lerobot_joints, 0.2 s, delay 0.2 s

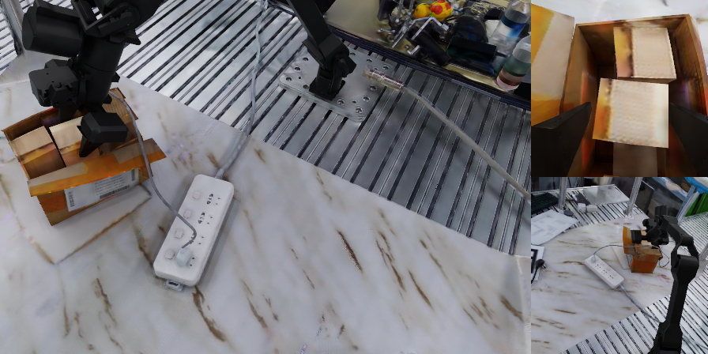R joints -32 126 108 -43 -4 -7, 467 -277 122, 45 -20 -87, -40 -92 0, 77. Camera 762 200 690, -56 -23 -80, -49 87 9
{"j1.pos": -31.9, "j2.pos": 125.7, "j3.pos": 107.8, "j4.pos": -42.7, "j5.pos": -3.9, "j6.pos": -7.4, "grip.pos": 90}

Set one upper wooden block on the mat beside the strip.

{"j1.pos": -31.8, "j2.pos": 125.9, "j3.pos": 106.7, "j4.pos": -41.3, "j5.pos": -4.0, "j6.pos": -7.4, "grip.pos": 92}
